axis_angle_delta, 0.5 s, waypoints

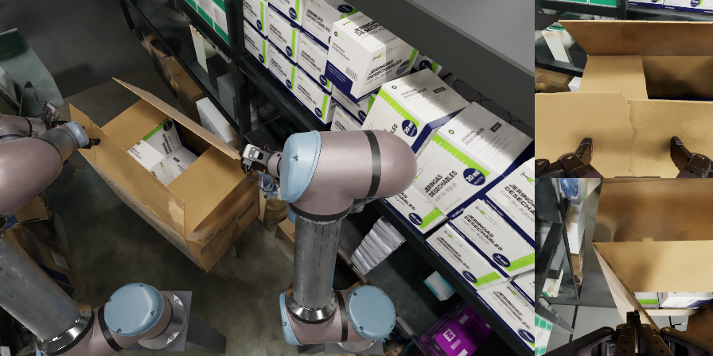R 510 57 114, 55 67 -50, -77 64 0, 1. L 580 598 121, 51 -39 -76, -61 -79 0, 88. Camera -114 -37 990, 52 1 -85, 1 -100 0

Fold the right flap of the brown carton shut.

right position: -2.0 2.0 -1.8; rotation: -0.66 0.51 0.55 3.8; gripper: 0.0
left position: 2.6 -1.9 -2.4; rotation: 0.91 -0.41 0.11 0.1
